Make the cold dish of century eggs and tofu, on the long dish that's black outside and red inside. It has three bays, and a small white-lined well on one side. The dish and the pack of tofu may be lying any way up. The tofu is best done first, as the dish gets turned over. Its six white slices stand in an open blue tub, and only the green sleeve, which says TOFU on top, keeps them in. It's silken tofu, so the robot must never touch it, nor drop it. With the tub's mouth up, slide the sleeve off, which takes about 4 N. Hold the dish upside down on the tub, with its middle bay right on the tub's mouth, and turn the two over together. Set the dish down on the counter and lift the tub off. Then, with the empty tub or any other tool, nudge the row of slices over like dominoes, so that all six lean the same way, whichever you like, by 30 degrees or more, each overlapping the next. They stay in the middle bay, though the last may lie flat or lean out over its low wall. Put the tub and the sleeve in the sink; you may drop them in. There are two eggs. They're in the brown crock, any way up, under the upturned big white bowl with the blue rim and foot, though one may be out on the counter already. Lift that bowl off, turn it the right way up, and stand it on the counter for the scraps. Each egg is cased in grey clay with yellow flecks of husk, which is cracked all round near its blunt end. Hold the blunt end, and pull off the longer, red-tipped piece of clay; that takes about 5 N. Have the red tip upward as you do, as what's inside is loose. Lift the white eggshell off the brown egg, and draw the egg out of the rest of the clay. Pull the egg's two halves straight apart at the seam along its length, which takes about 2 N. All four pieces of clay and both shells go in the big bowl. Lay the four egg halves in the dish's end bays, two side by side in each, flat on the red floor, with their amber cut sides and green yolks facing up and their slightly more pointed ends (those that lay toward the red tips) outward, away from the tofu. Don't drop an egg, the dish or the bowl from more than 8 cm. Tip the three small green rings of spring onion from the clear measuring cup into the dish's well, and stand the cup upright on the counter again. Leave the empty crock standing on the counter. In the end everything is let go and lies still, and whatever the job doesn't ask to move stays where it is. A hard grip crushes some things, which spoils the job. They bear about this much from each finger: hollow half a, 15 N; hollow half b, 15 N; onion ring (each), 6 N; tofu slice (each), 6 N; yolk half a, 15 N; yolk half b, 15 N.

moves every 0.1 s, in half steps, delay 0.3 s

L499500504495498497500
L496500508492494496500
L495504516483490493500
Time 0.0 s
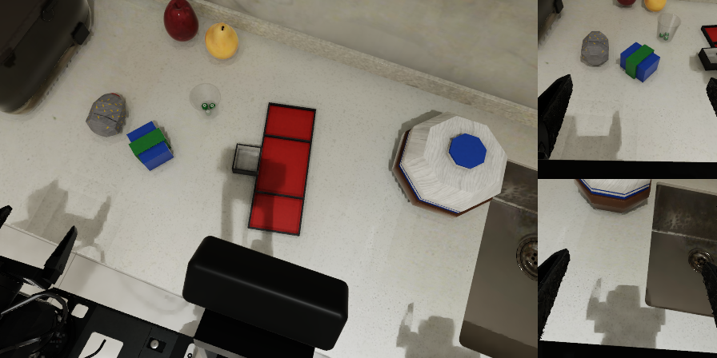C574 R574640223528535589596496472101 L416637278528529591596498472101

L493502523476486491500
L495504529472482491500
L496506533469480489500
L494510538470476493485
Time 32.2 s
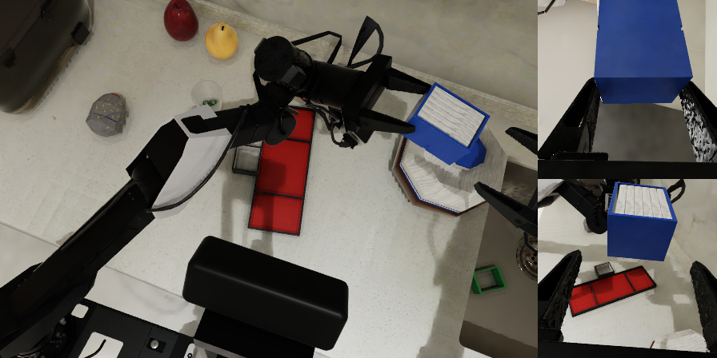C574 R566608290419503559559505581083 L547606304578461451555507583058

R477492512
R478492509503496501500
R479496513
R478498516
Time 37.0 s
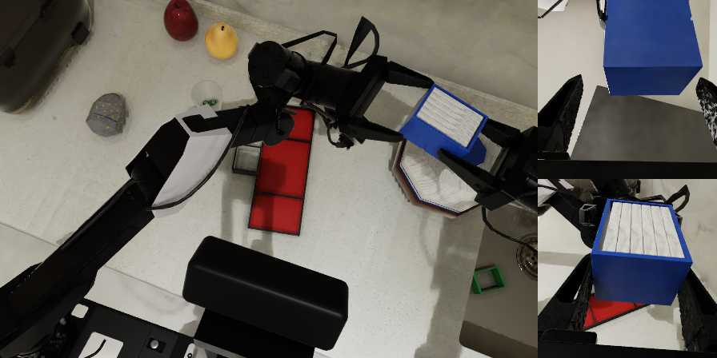C574 R555609298419502558558506581058 L544607305577459450557507582085

R522572528492496490490 L489522531479500520500
R521562525491498492490 L495514523484500516500
R521564518489496493490 L497512522480500515500
R523570518493494492490 L496518525477500518500
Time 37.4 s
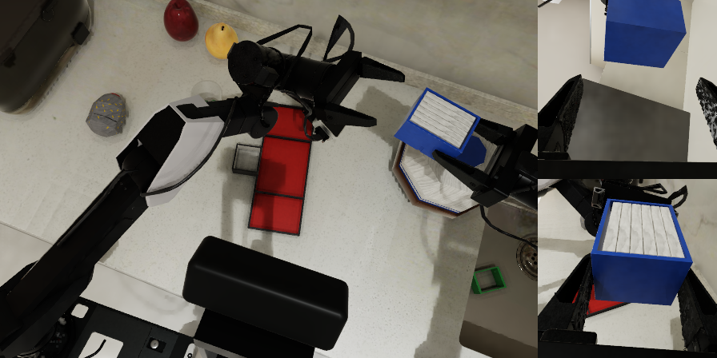C574 R556615300417507556556502583058 L539612311580462454556520580085

R522560516494496494490 L497518522480500517500
R522568509492494496490 L495518523479500518500
R522576503492490496490 L494518525475500519500
R520564504493492498490 L495518523480500515500
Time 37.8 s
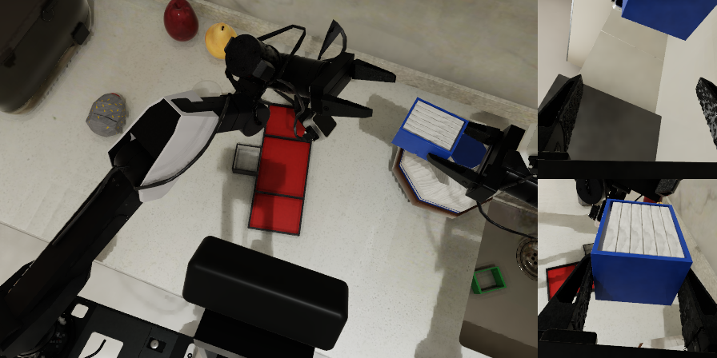C574 R559627304416514552553500585058 L538616315584465457554537576085

R521566499492492501490 L493522523479500518500
R520574491496490499490 L492526526472500522500
R519560494492494503490 L487530530466498524500
R515544495491498503490 L484530528466498524500
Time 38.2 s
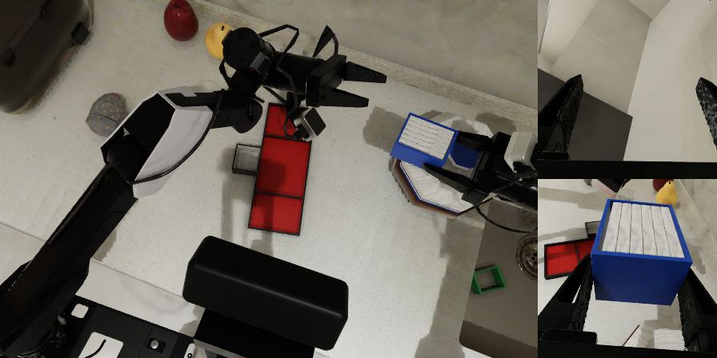C574 R561638304413519546547499588058 L537620319587469461549554568085

R510526499494500502490 L485532526466498524500
R507508502 L483532525468496523500
R504502501 L482532523467496522500
R504502501 L480534523465498522500
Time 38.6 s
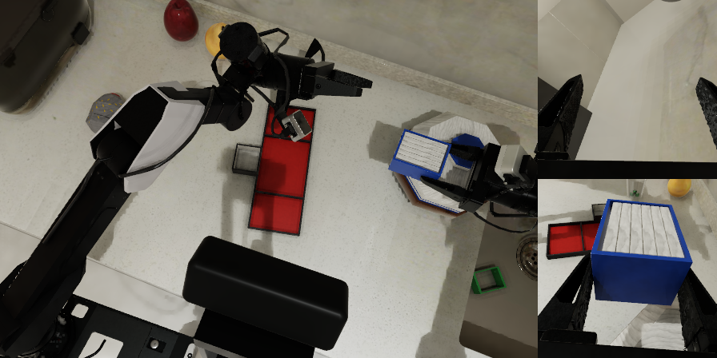C574 R563647302412520542543499590058 L535625323591475466541573555085

R504500501 L480536522465496522500
R504500501 L477536520465496522500
R504502501 L476534516465496522500
L474534517465494522500
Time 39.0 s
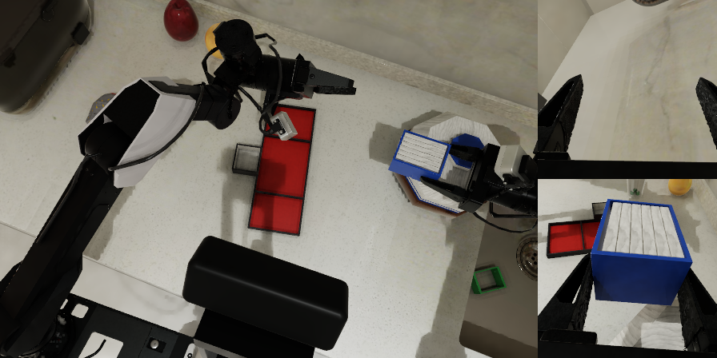C574 R564648302411520542543500590058 L532633327595483473526591533085

L473534513465494522500
L473534513465494520500
L472534511465494520500
L470536510466494520500
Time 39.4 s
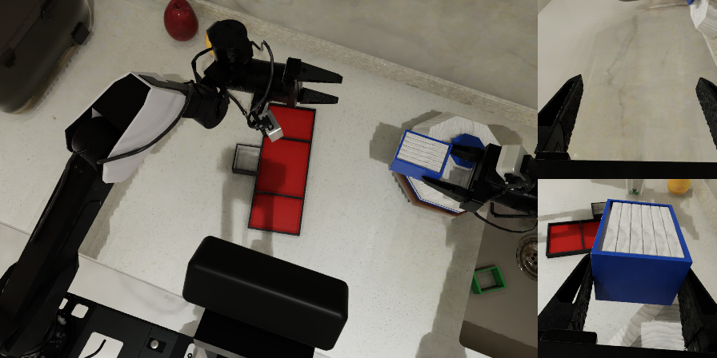C574 R564648302412520542543500590058 L528640330597492478511599510085

L468536506465492520500
L468534506465492520500
L467534503465492520500
L465532503466492520500
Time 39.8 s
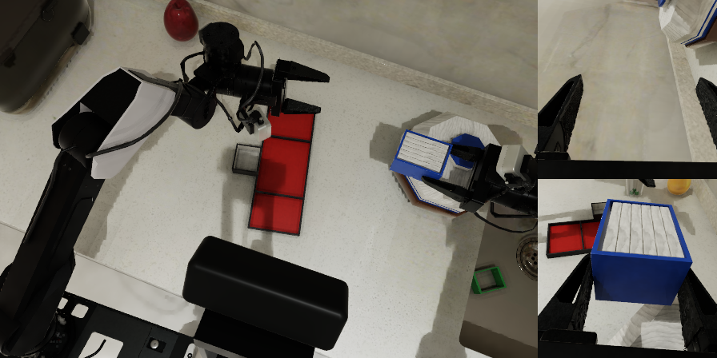C574 R564648302412520542543500590058 L522647331598500482497599485085

L464534499466492520500
L462532500464492518500
L461532498464490518500
L461532496464490518500
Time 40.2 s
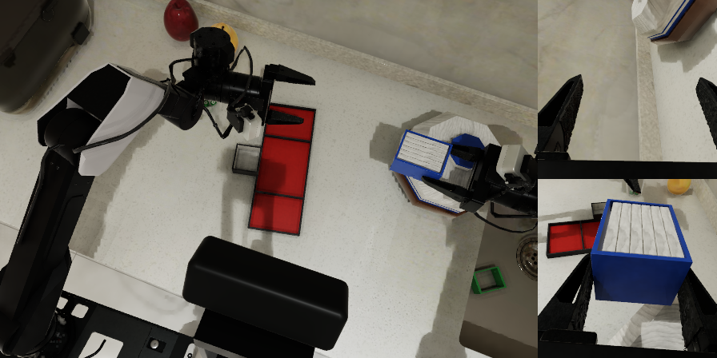C574 R564648302412520542543501590058 L516654331598510485485591461085

L461532492464490518500
L461532490466490520500
L460530488466488520500
L460528486464488518500
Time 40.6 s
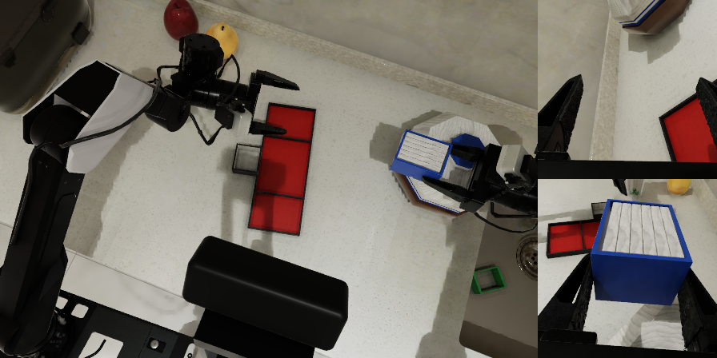C574 R564648302412520542543501590058 L509661330597518487477575438085

L457528485464488518500
L456528483466488518500
L458526480466488518500
L457526479464488518500
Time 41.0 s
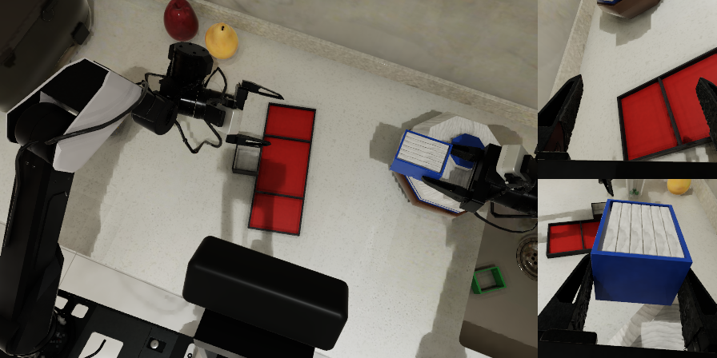C574 R564648302412520542543501590058 L502667328595527488474554420085

L459524478466488518500
L462520481471488514500
L472514484479492511500
L477510487484494509500
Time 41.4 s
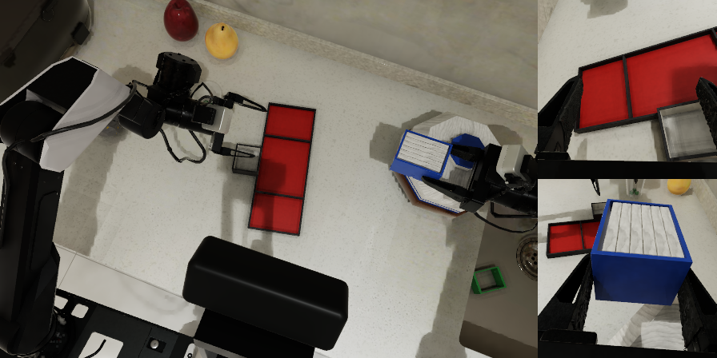C574 R564648302412520542543501590058 L494672324593535487476530408085

L479508488486494509500
L482508489485494507500
L484508491487494506500
L485506492489496506500
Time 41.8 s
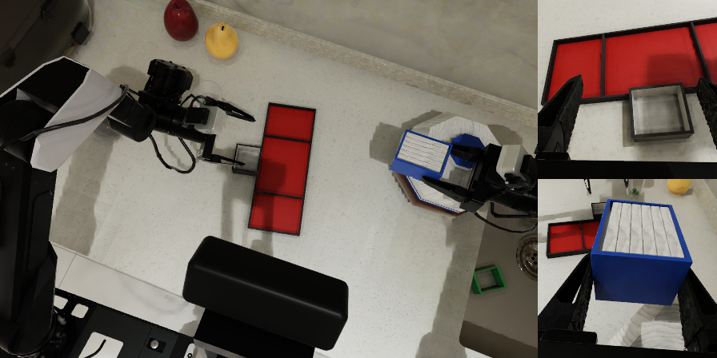C574 R564648302412520542543501590058 L489675320591540486479514403085

L485506492489496506500
L485504492489494506500
L487504494493496504500
L492502496
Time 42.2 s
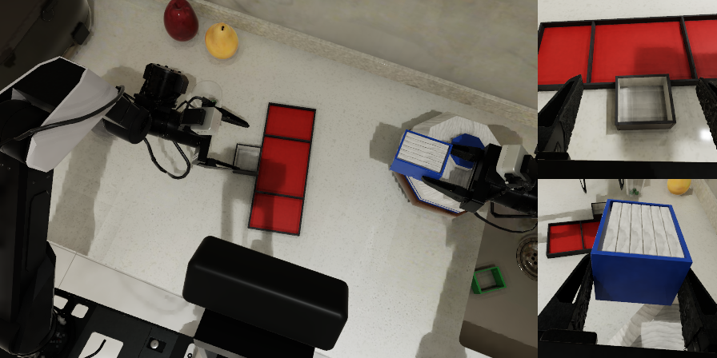C574 R564648302412520542543501590058 L486676319590542485482505402085

L496500499
hold
hold
hold
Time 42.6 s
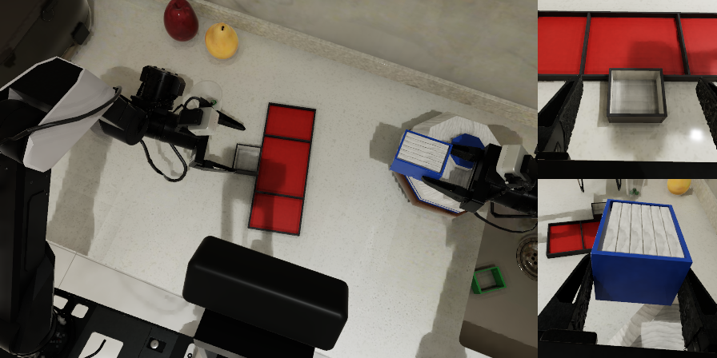C574 R564648302412520542543501590058 L485677318589543485484500401085

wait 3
L502508499
L506514500
L514526497
L520538496
L523546494
L525550492
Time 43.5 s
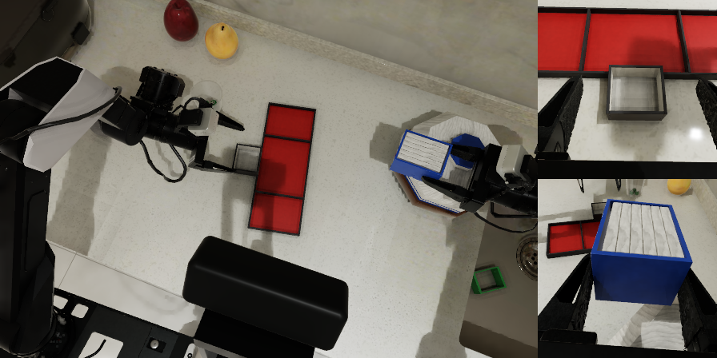C574 R564648302412520542543501590058 L485678318589544486485500401085

L523546494
L522540495
L516524497
L512514498
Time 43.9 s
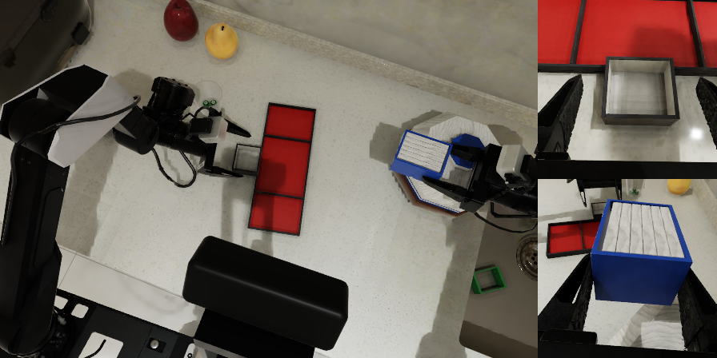C574 R564648302412520542543501590058 L488687317589544486485499401085

L506506500503500501460
L504502501502500499460
L504500501500500500473
L504498501500502500487
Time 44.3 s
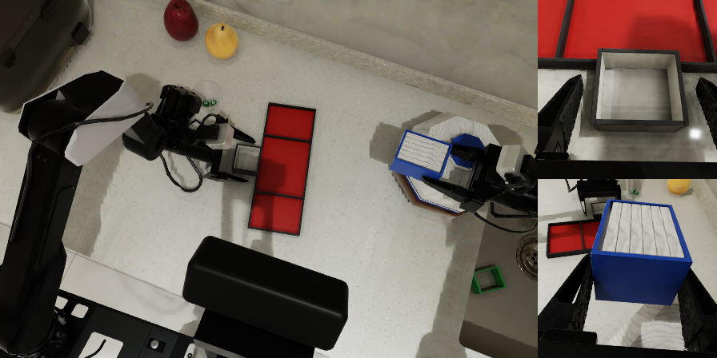C574 R564648302412520542543501590058 L490691316588545486485499401079

L504498499499502498487
L504498501501500497487
L504500501
hold
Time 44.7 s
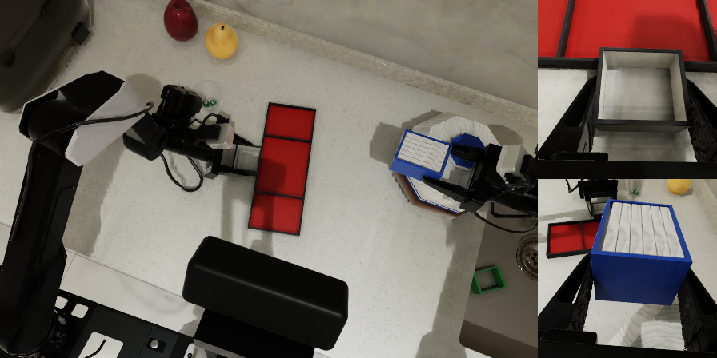C574 R564648302412520542543501590058 L490692317588545486485499401058

L504498499
L501498497
L502484499
L500472500
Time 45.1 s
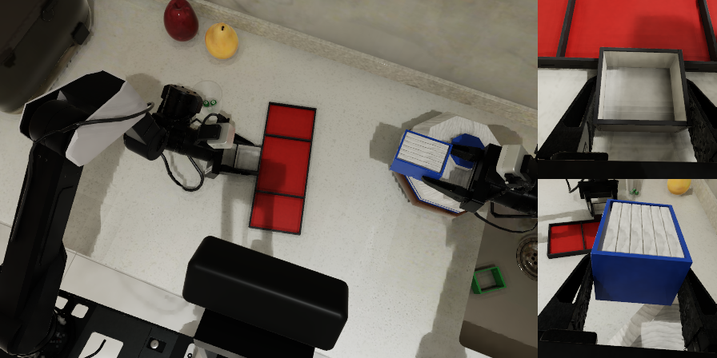C574 R564648302412520542543501590058 L490692317588545487485499401058

L507444502499502496490
L514420504499504492490
L529398505503508482490
L539386508507510477490
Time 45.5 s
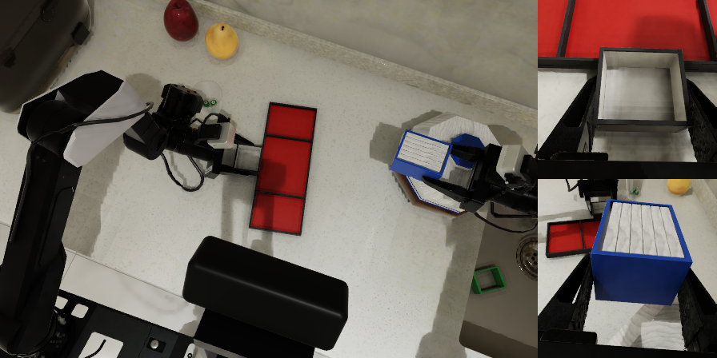C574 R564648302412520542543501590058 L490690316588545486485498401058

L542390507516512473490
L539396504523514473490
L537406503527516472490
L535410505531516473490
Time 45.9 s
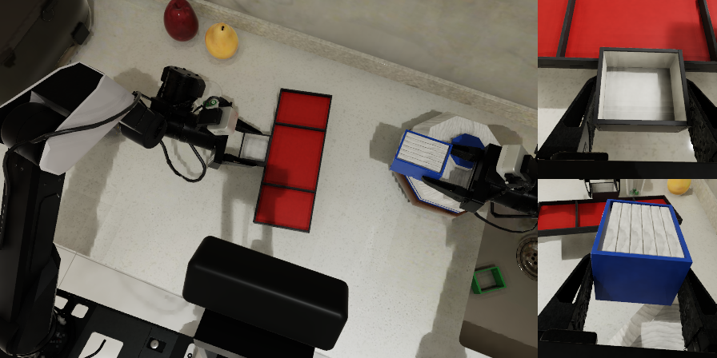C574 R564648302412520542543501590058 L496673317591536482480501402058

L534414506533514472490
L534414506530514471490
L533416504532512470490
L533418504532510470490
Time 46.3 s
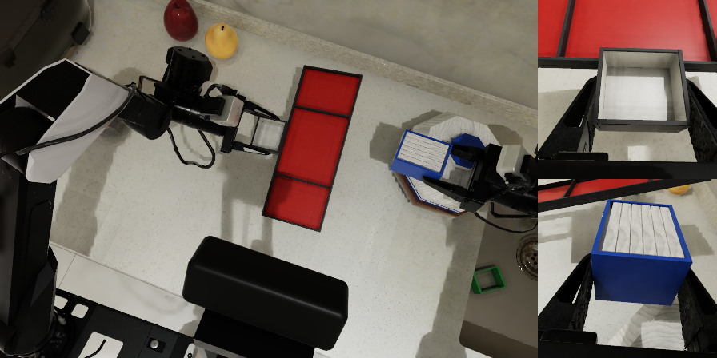C574 R564648302412520542543501590058 L503658317594524477472521406058

L532420502532510470490
L533422504534510470490
L533426504534508470490
L532430502532506470490
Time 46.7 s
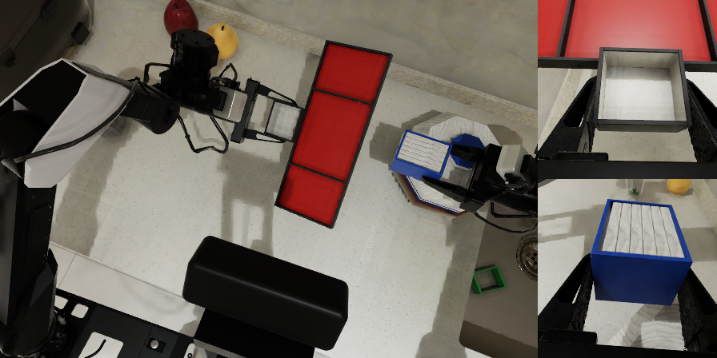C574 R564648302412520542543501590058 L509644318596511473471544415058

L532434502530506471490
L532436502530506469490
L532440502530504469490
L532444502530502469490
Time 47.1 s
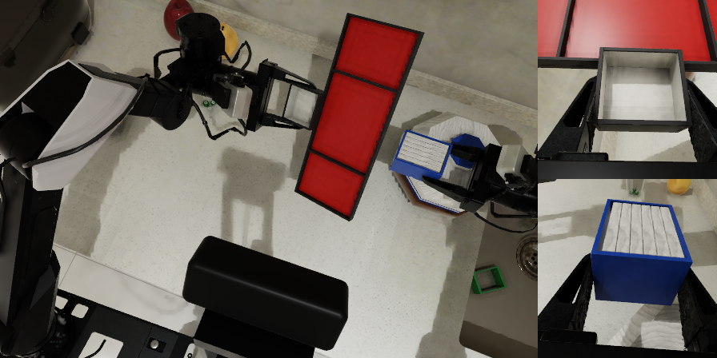C574 R564648302412520542543501590058 L516631318595499470478567429058

L532444502530500469490
L530446501532498468490
L530448503530498469490
L531452504529496467490
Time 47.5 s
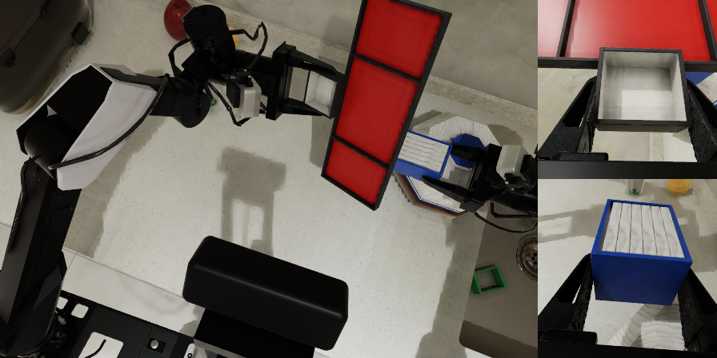C574 R564648302412520542543501590058 L522621319593486466492582444058

L533456504527494468490
L532460502527494468490
L530464503527492468490
L527468504528490465490
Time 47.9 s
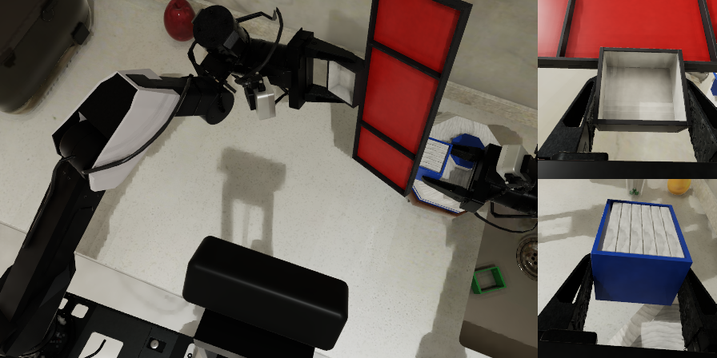C574 R564648302412520542543501590058 L529613319589474463510591461058

L520476504530488469490
L513482502531486473490
L505484503531486479490
L501484502532484481490
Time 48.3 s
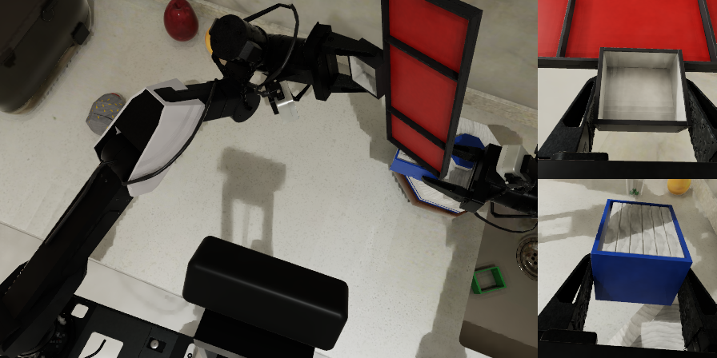C574 R564648302412520542543501590058 L535609320584463461531593479058

L499484503532484481490
L499486503532484481490
L499488503532482483490
L499490503530482484490
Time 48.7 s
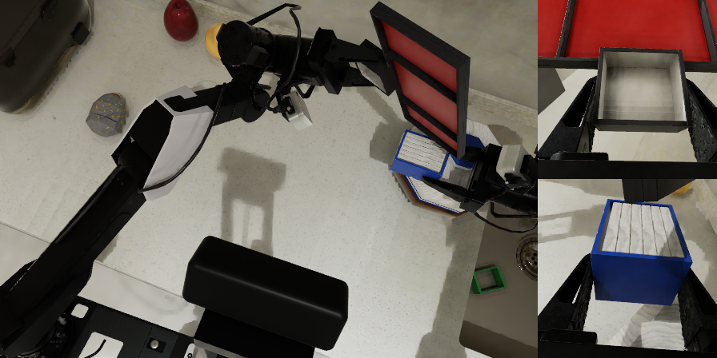C574 R564648302412520542543501590058 L536608320583461460545589504058

L496484501530484484490
L496482501532484481490
L496482501532484481490
L496486501532482483490
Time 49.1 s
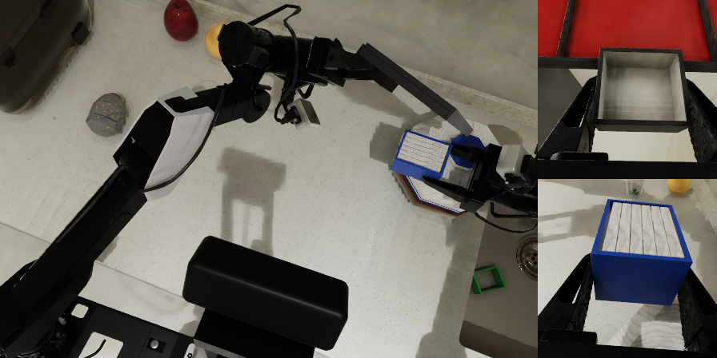C574 R564648302412520542543501590058 L537609320583461460552580530058

L496488501532482483490
L496482501532484481490
L496482501532484481490
L497486503532482481490
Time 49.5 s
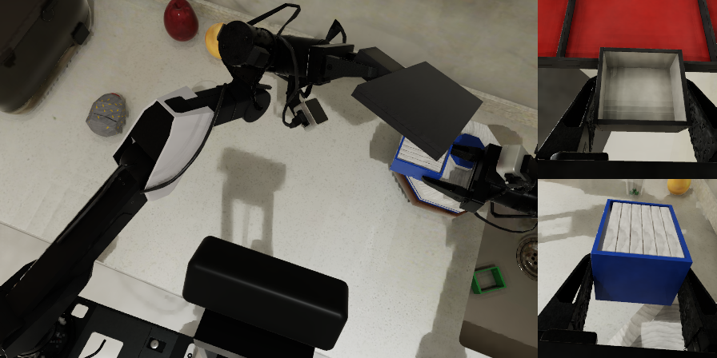C574 R564648302412520542543501590058 L537609320583461460556564553058

L497486503532482483490
L496486501532482483490
L496484501530484484490
L494482502532484481490
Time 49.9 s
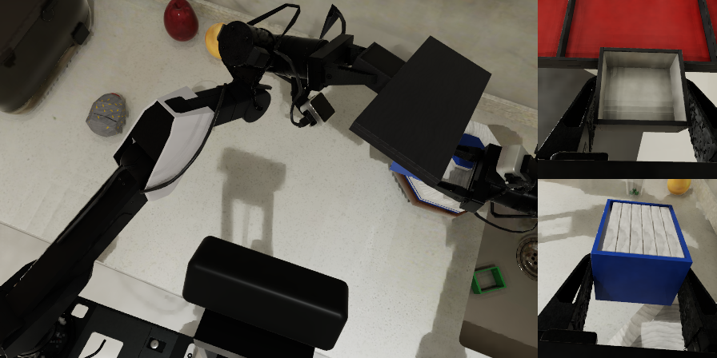C574 R564648302412520542543501590058 L537608320583461460556545570058

L494482502532484481490
L497484503530484484490
L497486503521488487490
L497486503514492491490
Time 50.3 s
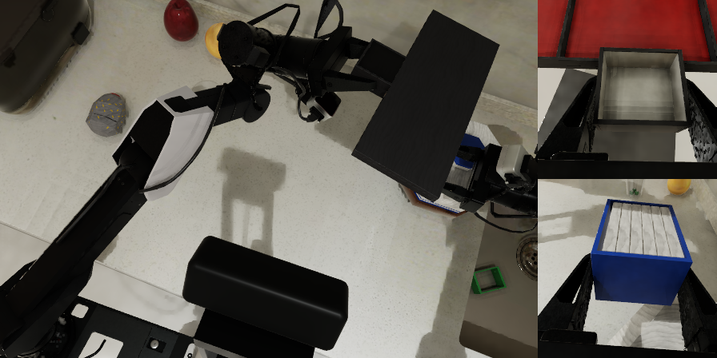C574 R564648302412520542543501590058 L537608320583461460550518585058

L496486501508494493490
L496486501
L496486501
L496482501
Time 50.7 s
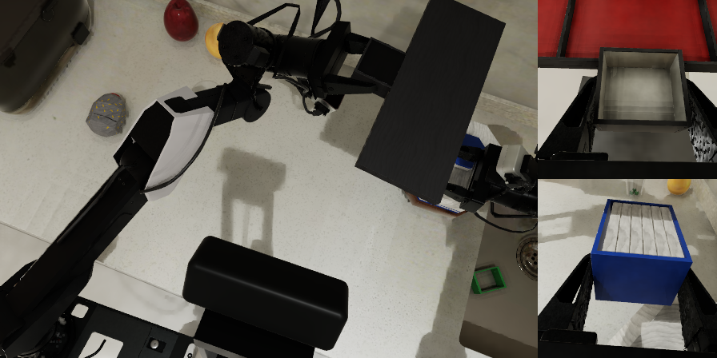C574 R564648302412520542543501590058 L537608320583461460545503589058

L496482501
L496484501
L496490501
hold
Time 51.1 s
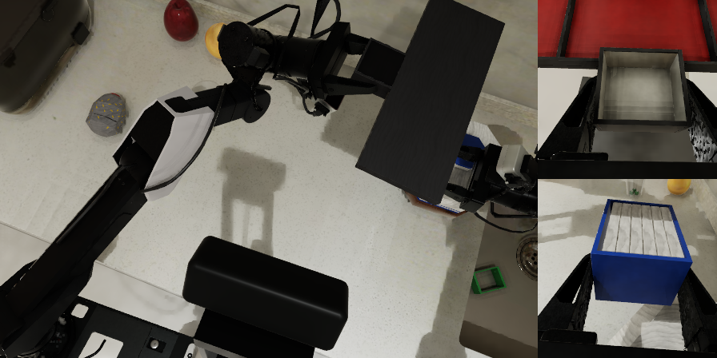C574 R564648302412520542543501590058 L537608320583460460545503589058

hold
hold
hold
hold
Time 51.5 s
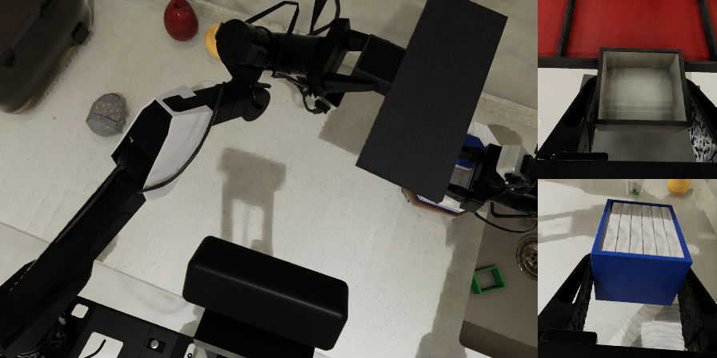C574 R564648302412520542543501590058 L536606320582460460544502590058

R496490501501500502490
R492482503501500504490
R483462506506500506490
R475446508507498508490
R467432509511498507490
R465428510511498507490
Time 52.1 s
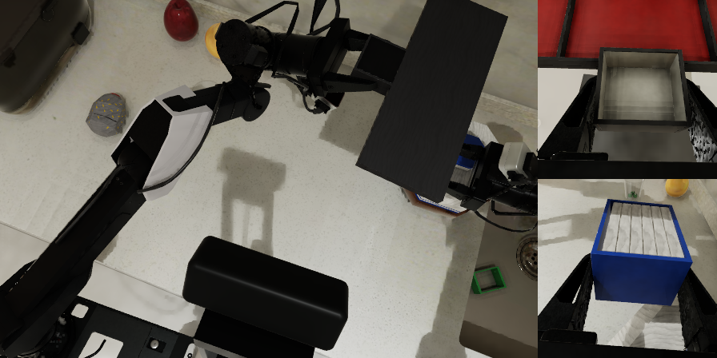C574 R564646303412518543544502590058 L536606320582460460544502590058

R462426506515498506490
R465428508513498506490
R466432507513498506490 L500502500
R471442508511500507490
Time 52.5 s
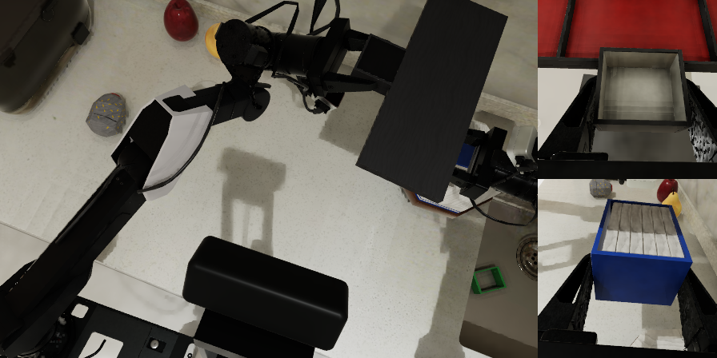C574 R560635306411511544545503589058 L536606320582460460544502590058

R477460506509500503490
R480472504507500502490 L501506502
R485472505503500503490 L501510502
R488478502 L500510500
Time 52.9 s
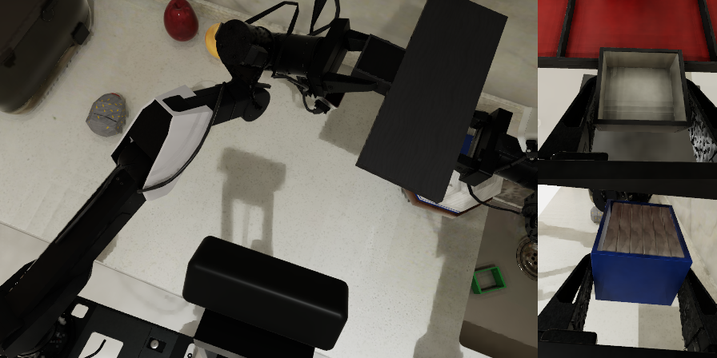C574 R555623308410504544544500590058 L536606320582460460544502590058

R492488501 L500518500
R494492500 L500522500
R496492501 L502522499
R496494501 L503522501
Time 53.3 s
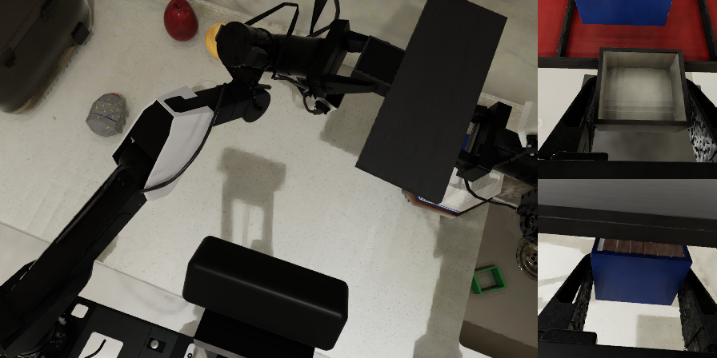C574 R553620308410502544544500590058 L536607320582459460544501590058

R496494501 L502522499
R496494501 L502520499
R498496501 L500518500
L500516500
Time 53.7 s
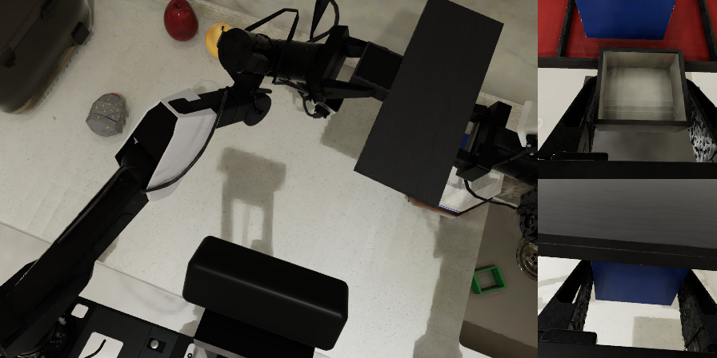C574 R553620308410501544544500590058 L536610319582459460544501590058

L500512500
L502508499
L501506497
L501506497
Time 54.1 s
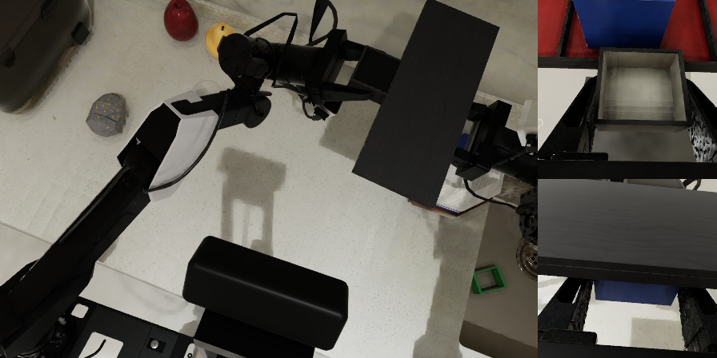C574 R552619308410501544544499590058 L536612320582459460544501590058

L501504497
hold
hold
R497500499497500503490 L500504500497502503490
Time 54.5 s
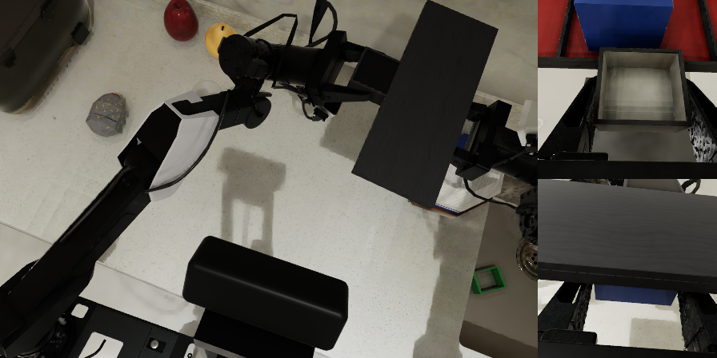C574 R552619308410501544544499590058 L536613320582459460544501590058

R496502499496502506490 L499504503496502506490
R493506498492504509490 L497506503491504509490
R491510497485504511490 L495506504485506513490
R486514496482506515490 L494510506480508517490
R484512495477508518490 L492510507477508520490
R481512494475508521490 L492514507475508521490
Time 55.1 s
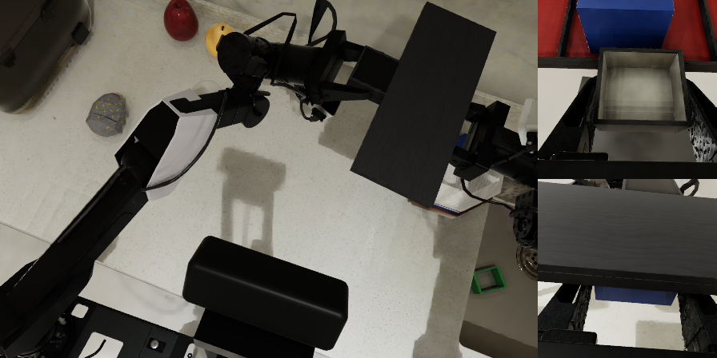C574 R551619308411499545545505589058 L536612320583460460546507589058

R481512494475508521490 L491512505473510522490
R481512494475508521490 L489516506474510523490
R481514494473508522490 L489516506474508523490
R481512494473506520490 L489516506472508524490
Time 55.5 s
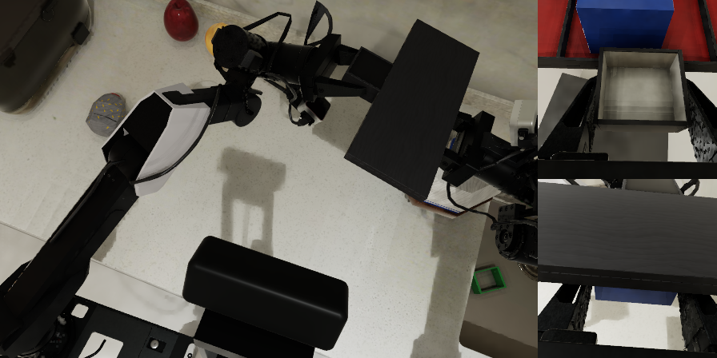C574 R548621308414495551548526584058 L534614321585465462548527583058

R481510494473506520490 L489516504472508522490
R479508494472506522490 L489516504473506522490
R478504492473506522490 L488516502473506522490
R480504492475504519490 L485516501472506522490
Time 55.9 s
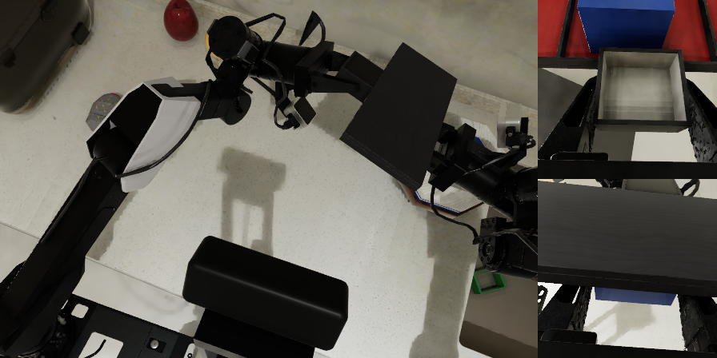C574 R545623307418494556547548574058 L532618322588471463547550573058

R480504492473502520490 L485516501472506522490
R481504494473502522490 L485516501469504521490
R481504494473504522490 L485516499471504520490
R481504494471504520490 L485516499471504520490
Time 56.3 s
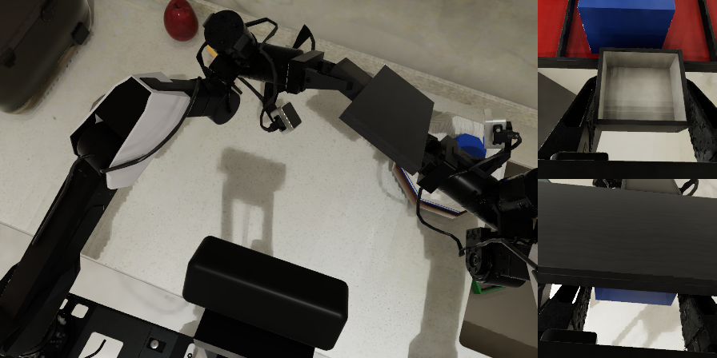C574 R541625306421494561541568561058 L530621323591478465540569560058

R482504496471502520490 L485518499469504521490
R484502495473500520490 L482516497471502520490
R482502496473500520490 L482516497471502520490
R484502495470500518490 L482516497471502520490
